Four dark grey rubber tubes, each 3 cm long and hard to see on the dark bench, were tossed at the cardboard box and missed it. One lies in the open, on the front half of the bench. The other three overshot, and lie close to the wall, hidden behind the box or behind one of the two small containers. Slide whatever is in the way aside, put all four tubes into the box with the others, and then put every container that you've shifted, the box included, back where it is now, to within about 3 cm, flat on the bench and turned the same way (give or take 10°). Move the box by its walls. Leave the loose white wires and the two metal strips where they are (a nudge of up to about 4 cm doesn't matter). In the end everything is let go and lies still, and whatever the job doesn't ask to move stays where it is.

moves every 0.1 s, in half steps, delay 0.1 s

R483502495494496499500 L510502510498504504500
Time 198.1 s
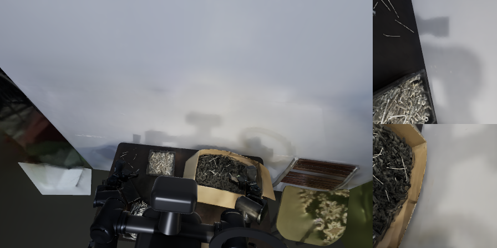C555 R581773358485558580599503516107e562768248 L422803378531555577593501462107e415765254

R468504489492494499500 L522504518495510507500
R448508480489486496500 L535502531493516511500e444498548
R438516470486480496500 L542504536491518515500e434496561
R441516471486480496500 L539504533493520516500
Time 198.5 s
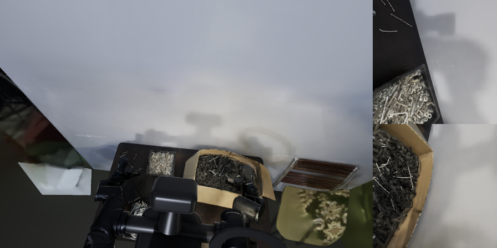C555 R573775354480564574597504524107e565766246 L427804382533562571589505454107e409765261

R441518468488478494500 L542504533493520513500
R438520465489474493500 L540504534491522515500
R448520467491476495500 L536500532493520513500
R447522466491476495500 L535500534493520516494
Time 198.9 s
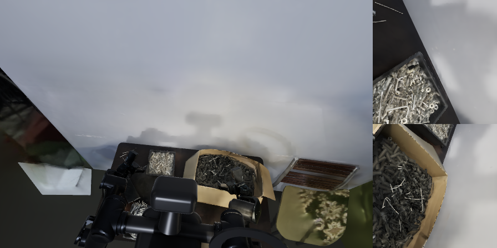C555 R560779347470571564592502540107e572762241 L435805389536570561580511440106e400764276

R442524462491472495500 L538504534491522518494
R452520469493476498500 L532500531493518513500
R454524468495476497500 L529502530493518513489
R446528464493472495500 L532504531490522516490
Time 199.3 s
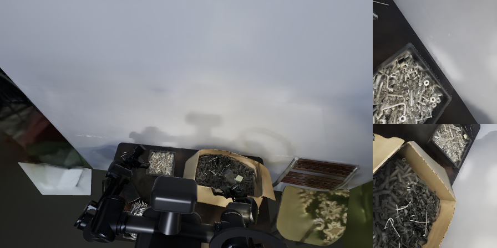C555 R550783341462574555583501556107e577758237 L442807394536578551569514429096e397762291

R454526468493478495500 L527500527493518513493
R455524469496478495500 L525498528494516515488
R446528464496472495500 L530504527491520518490
R454528468495476497500 L527500527493518513493
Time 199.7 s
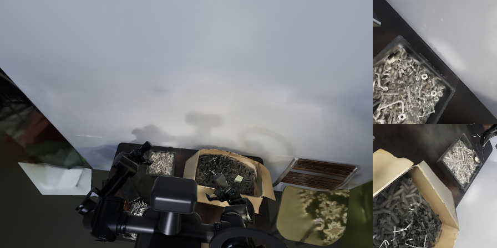C555 R541787336456576547573500568107e581755235 L447808398534584542559516421084e396758303

R455530469495476497500e512490496 L523498528493518513488
R448532467496474495500e512490498 L524502527491520518490
R447532466496476498500 L523498528494518515493
R450532466497478497500 L522500524494516515488
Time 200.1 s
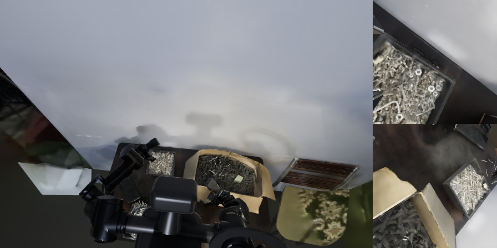C555 R532793330451578538561500579107e585753236 L452808402531589532546516413074e398753316

R448536464496476495500 L522502524493518516489
R444538463495474497500 L526500526493518513492
R445538470497476497500 L524498527493518513492
R444538468500478497500 L522500524493520516494
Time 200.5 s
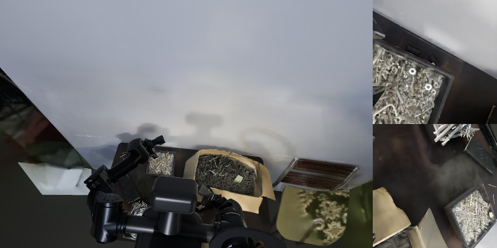C555 R520801322447581527546500589107e588753239 L457810407524595522532513406060e403747328

R444538468500480497500 L522500524494520515500
R445540467497482497500 L522500524493518513500
R450536473499484498500 L518500519493516513500
R457530478500488500500 L517498517494514512500
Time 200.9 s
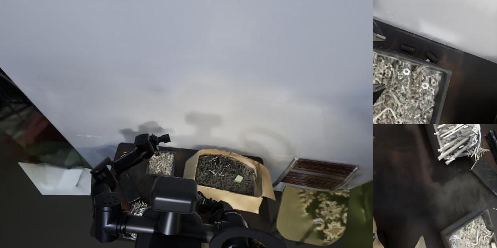C555 R510808317446582520535500594107e588755242 L460810410517598514519510402058e408743335

R466524484499490498500 L511498514496512508500
R476516489499494498500 L509498511499508506500
R489506496e490506498 L510500512496510511500
L516502513493516513500
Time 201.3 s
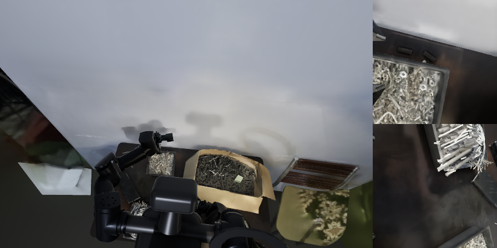C555 R506811315446582518532500595107e586756243 L463811412512599509510508401058e413740340

L517498517494516512500
L510498515496510508500
L509498511496510508500
L508500509495510509500
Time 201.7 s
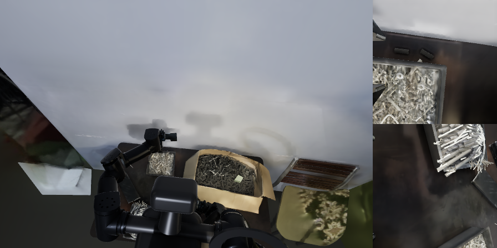C555 R506811315446582518532500595107e586756243 L464811414507600505502505400058e419737344

L508500509495512509500
L508498509496512508500
L508498509496510508500
L505498506498506507500
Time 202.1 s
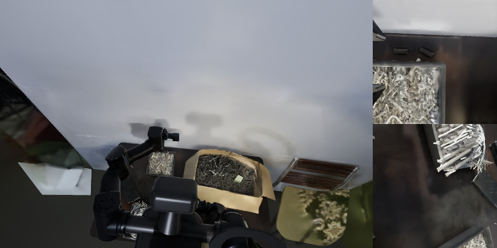C555 R506811315446582518532500595107e586756243 L466811415501600500494500400058e424735346

L501498504
hold
hold
hold
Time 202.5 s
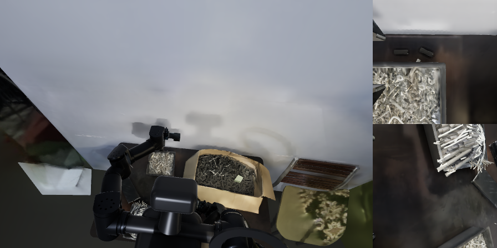C555 R506811315446582518532500595107e586756243 L466811416500600500494500400058e425734346

hold
L503518500500500500488
L503534497500500500488
L502550493499498498476
L501558492499498498481
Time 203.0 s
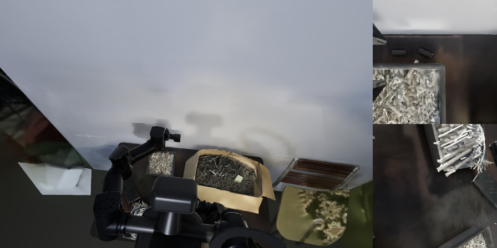C555 R506811315446582518532500595107e586756243 L466817416500600501493501400038e429736346

L501552492497498500479
L502544493497498500487
L502528499500498500489
L500520497500500500494
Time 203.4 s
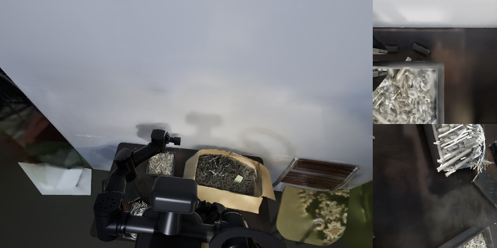C555 R506811315446582518532500595107e586756243 L467825415499600500494500400021e432738345

L500510497500500500485
L500504497499500498487
L502502499499500498492
hold
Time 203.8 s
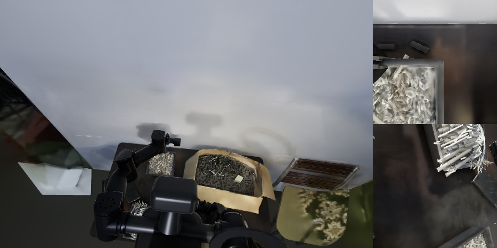C555 R506811315446582518532500595107e586756243 L467826414500600499493499400004e433739344

hold
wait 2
R512504493500494500500 L500500497503498500507
R524508486500490500500 L498500491
R545518476502480496500 L498500478
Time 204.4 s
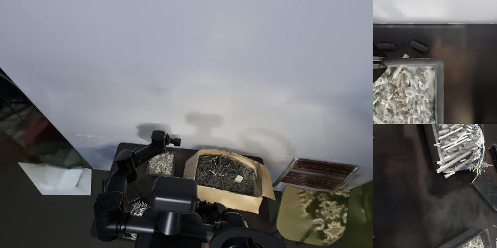C555 R508811314445582516528500596107e589753243 L467826414499600501494501400004e431739344

R555524469502470493500 L501502469
R553528470502466490491 L502504458
R544526475504466492491 L501504453
R532522479502466493477 L500504449
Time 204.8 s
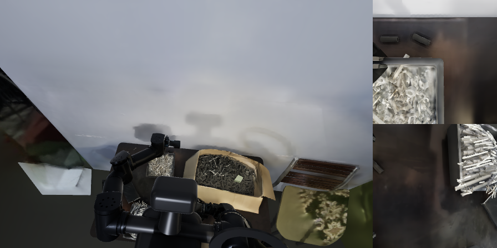C555 R516816307445583506505497600100e599746245 L466825409499600502495502400004e425742342

R527522483502466490482 L500506449
R517520486504466492472 L500508446
R513520487502466493481 L500508446
R508522491502466490476 L499508444
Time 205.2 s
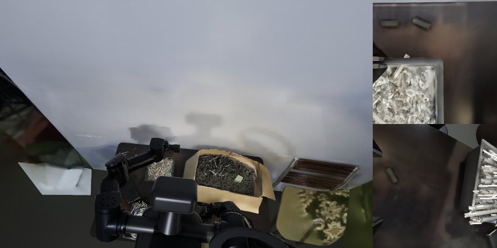C555 R520820303451587492477496597066e603744251 L465825400499600503495503400004e418744338

R504522492502468490484 L501508443
R491522492504468492490 L500510449
R487524493502468490500 L499510454
R488512497501480494500 L499510467
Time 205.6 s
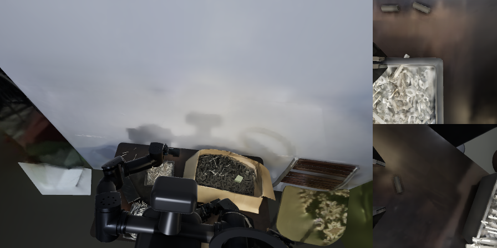C555 R520825301459590483457497590054e602747256 L465824394500600503495503400004e414745336

R487508500500490497500 L500510477
R488510497501490494500 L500508484
R484510493501490494500 L500508484
R486508496500494497500 L500510484
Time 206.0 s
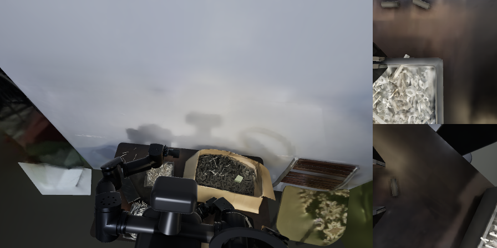C555 R518827301464591482451498587054e600750258 L465825393500600503494503400004e414746335

R489508496500494497500 L500510484
R492506496500494497500 L500508484
R488504494500494497500 L500508484
R489506496500494497500 L500510484
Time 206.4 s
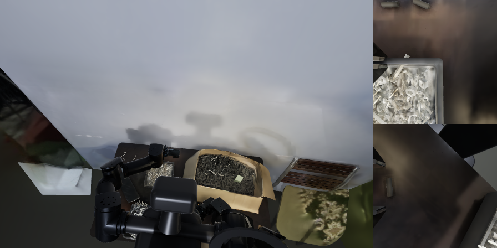C555 R516828300467592480447499585054e598752259 L465825393500600503494503400004e414746335

R492504496 L500510484
L500508484
L500508484
L500510484
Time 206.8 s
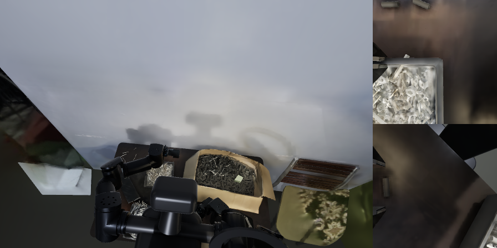C555 R515829299467592480446499584054e596753259 L465825393500600503494503400004e414746335

L500510484
L500508484
L500508484
L500510484
L500510484
R493514498 L500508484
R487528493500496500500 L500508484
R484536490 L500510484
R482538491500496500500 L500510484
R489532496 L500508484
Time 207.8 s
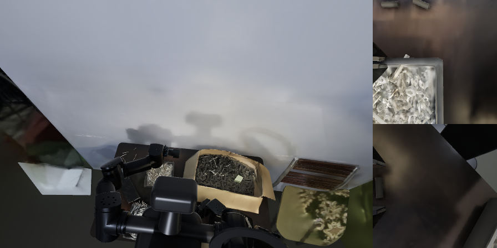C555 R513836298468592479444500583054e594755260 L465825393500600503494503400004e414746335

R493522498 L500508484
R498510501500500500460 L499504493494500499519
R497502500500500500460 L500500500494500499519
R506484508500500500460 L501482504497500500514
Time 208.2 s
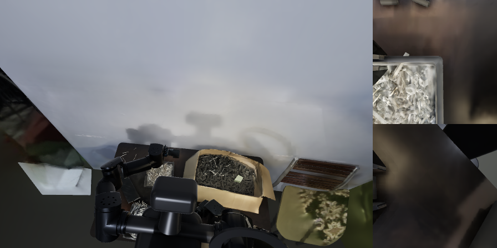C555 R512838298468592479444500583030e593756260 L465825392500600500494500400019e414745336

R514466514500502500470 L502464506
R523448528502504499470 L502468512506492495500
R526440533502504499470 L501480517510484490500
R528436534503504500490 L504488517508480488500
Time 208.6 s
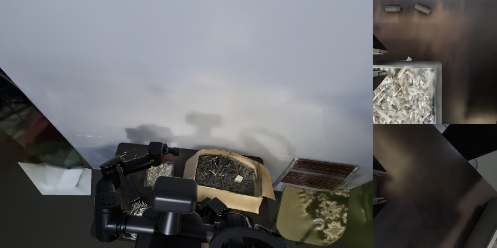C555 R515829301468592479445500583030e596753261 L466819395503600504499504400023e413744336

R520458525 L502494509505486493500
R521458527503504497490 L505494509505486493500
R527448530502506499490 L507494515508484491500
R530438540504508499490 L508494517508480488500
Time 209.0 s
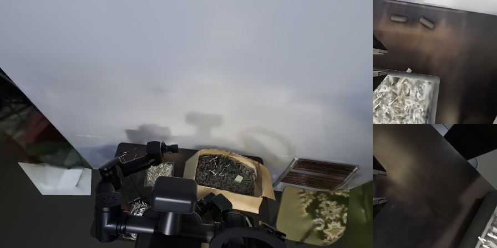C555 R520819306468593480447500585030e600750262 L466818398507599510511509401023e413746334

R524458530503506497490 L506496511504486492500
R519458531503506497490 L506496511504486492500
R526450536503506497490 L505496516507482492500
R530442547504508499490 L504498515507480489500
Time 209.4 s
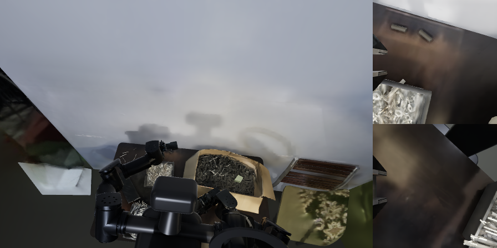C555 R525809313469593483451499587030e604746264 L467817402512598516524513404023e415749332

R523460535504506499490 L505500509504486492500
R523462538505506496490 L502502509504484492507
R527456543502508496490 L504500515505480491508
R532450556506512498490 L501502514505478491505
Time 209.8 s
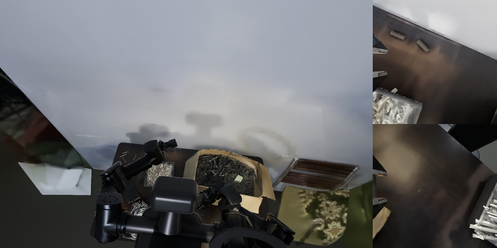C555 R529802319470594485455499589030e606744266 L468817404515597521534515407028e417751331

R524464542504508499490 L502502509502484493500
R525472544503508497490 L502504509502484493506
R530470553502512496490 L501502514505480493506
R534466565503514495490 L501502514504478492505
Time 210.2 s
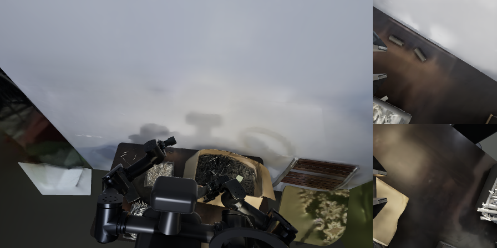C555 R535796328471595489461499592030e607743270 L468817408517595527546516413034e420754329

R522476547503508497490 L501504507502484493500
R523488551503510497490e505490529 L499504508502484493506
R528496560502512496490e505490535 L499506511504480492506
R536496574503514495490 L500506513504478492500
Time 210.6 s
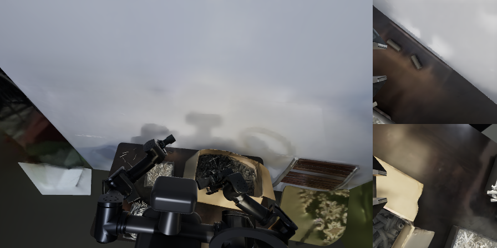C555 R540793338472596492468499595030e607742275 L469817410518593532557517420039e424757327

R523494551503508497490 L499506506501484494500
R521508545502508496490 L498506507501484494506
R525520554500510497490 L497506512504480492506
R529528561499510496490e492500537 L497508512502476490500
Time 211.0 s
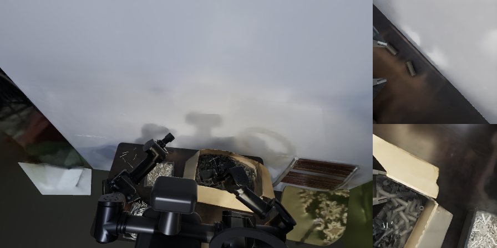C555 R546795349475597495474499597030e606742281 L469817413518591537567516428045e429759325

R518518545500506497490e499492531 L498506507501484494500
R517526540500504497490 L497506505501484494506
R522540544500506497490 L495508509502480493506
R526550548497508497490 L496512508501476492500
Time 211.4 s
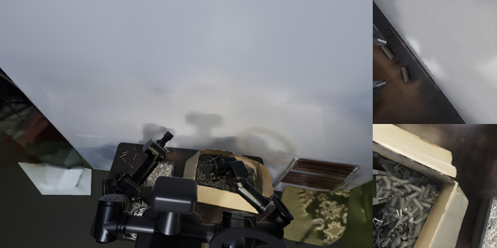C555 R551803359477597496479500598030e604743287 L469819416517590541578514439050e434760323

R516532533 L497510505501484494500
R514536530499504498490 L498510504502484493500
R519550533 L493510508502480493500e509502495
R521556532499504498490 L497514505501480492500e509500498
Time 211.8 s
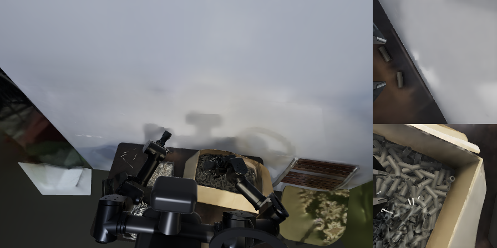C555 R554810365478597495481500598030e601745290 L469820417516588544585511448051e438761321

R517540525 L491508508502484496500
R504518512 L493510508502480493500
R501504504 L493516508501476492500
L488524504500472490500
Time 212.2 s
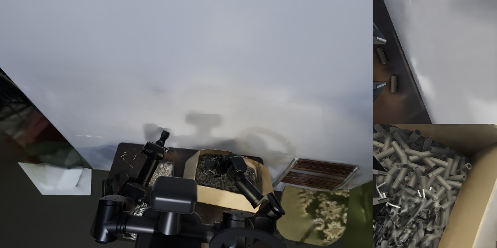C555 R557815368478598495483501598030e599746292 L468822419512587549593507463051e440762320

L482526507502470490500
L487518503501482494500
L485518497499488496500
L486514498499488496500e485502497
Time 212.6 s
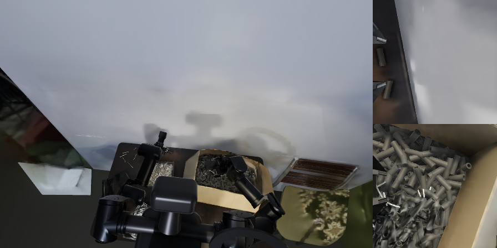C555 R557815368478598495483501598030e599746292 L466826420510585551597503475051e440762320

L485518497499488496500e485502497
L483516498500492500500
L490514498500492497500
L490512498500492497500
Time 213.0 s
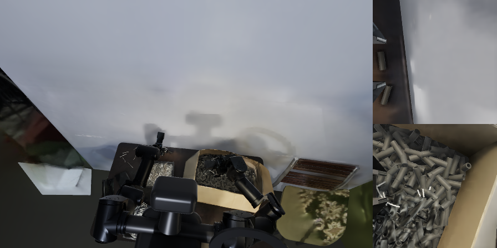C555 R556815368478597495483501598030e599746292 L464828420509585552598502481051e438762319

L492512496500492497500e480502501
L493512498500492497500e474500503
L486512498
L493506498
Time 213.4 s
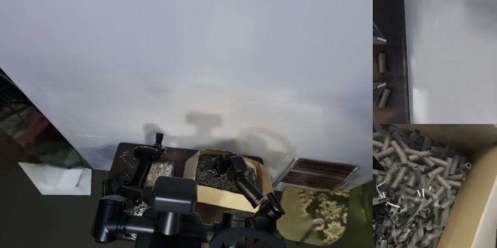C555 R556815368478597495483501598030e599746292 L463830420508585553599500485051e436763319

L497502497
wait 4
L501512507
L504522517
L506530521498498501500
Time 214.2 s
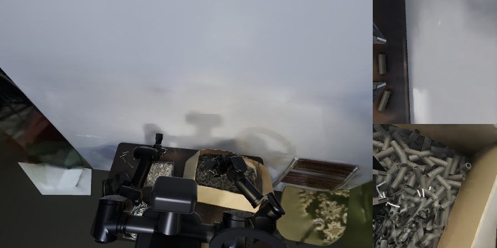C555 R556815368478597495483501598030e599746292 L463832421507585552599500486051e436762320

L510530522
L508526514e488482527
L505518506e481486521
R500500500500500500518 L491510505501500504460
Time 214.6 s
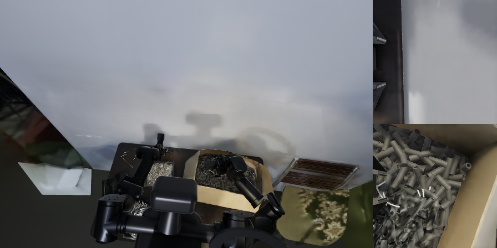C555 R556815368478597495483501598030e599746292 L464838424507585552599500487051e436759324

R500500500500500500518 L498502501501500502460
R500500500500500500516 L501498502500500500460
R500500500500500500505 L501500502500500500470
L501500502500500500470
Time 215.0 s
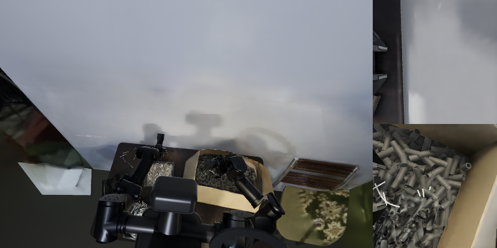C555 R556815368478597495483501598047e599746292 L464838424506585552599501487031e435759325

L501500502500500500470
hold
R503478503 L500488497
R506458508 L499476493
R515440522500502497500 L530450483502502499490
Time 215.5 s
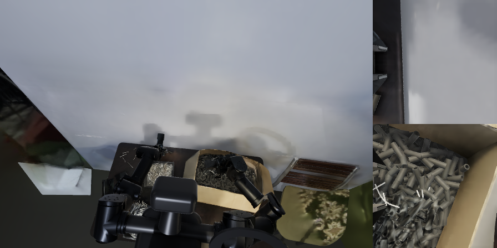C555 R556812368478597495482501598047e599745293 L464835423506585552599501486031e435759324

R521434529502506496500 L560432475502502496490e498512481
R523444538503508495500 L572432475503504495490e502508486
R523460541502508493500 L554446477
R520470541502510493500 L551456477502504499490
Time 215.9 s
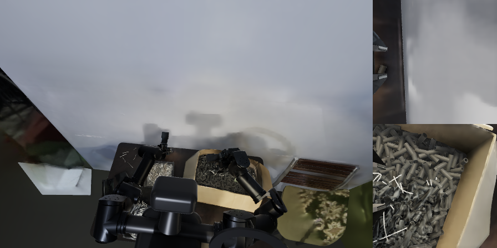C555 R561801376482598497488501599047e600742297 L477822418508584553599500485031e436761321

R511480527502506496500e503480523 L542468485
R515486532501508494500e500480528 L536468484502502496490e493500501
R527488543501512489500 L544464478502502496490e492500499
R524486552501512489500 L548458480504506499490
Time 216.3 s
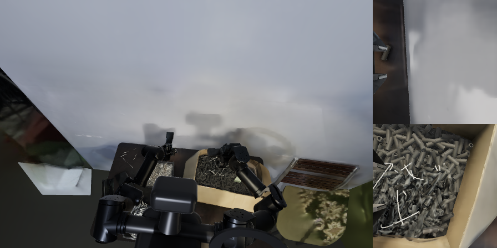C555 R565798383487599499495501600047e599740303 L486815414511583554599498483031e438762320

R512490537501508494500 L537468486
R513492536501508494500 L542470482502504499490
R521494542501512492500e488480536 L548466474502504499490e503500500
R522494549501512492500e484476544 L560458472503506495490e501498502
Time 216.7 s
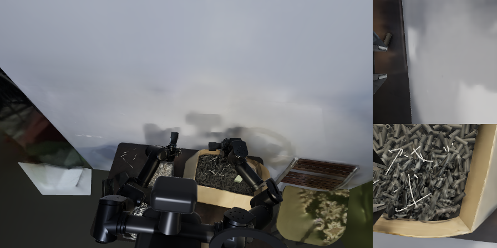C555 R568797390491600499502501600047e596738308 L494809410514583554598496480031e439762319

R517492537502508493500 L533474487504504499490
R513496536501508494500 L539474484504506499490
R517500537499508493500 L552468476504506499490
R518500542502510493500 L563464467505508496490e505498503
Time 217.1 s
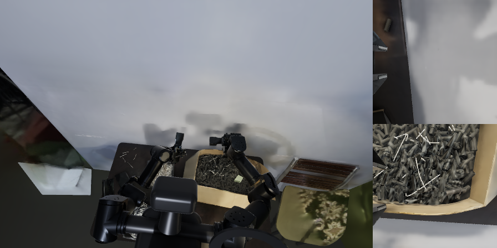C555 R573797399497600501509500600047e592735315 L505802405517581556597496476031e441762320

R512498531502506496500 L544476475503506497490e490494510
R509500524500504497500 L536480481506506501490
R512500524499506496500 L550474476507508499490
R513500528499506496500e484480525 L565470469506510498490
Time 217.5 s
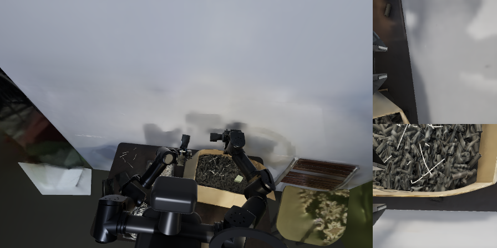C555 R575797404499600501512499599047e589734319 L512798401520579558596496472031e441762320

R506500521e492482519 L545482476503508497490e497492512
R505496509 L544486478504508499490e491492515
L547486475510510502490
L565486463510514500490
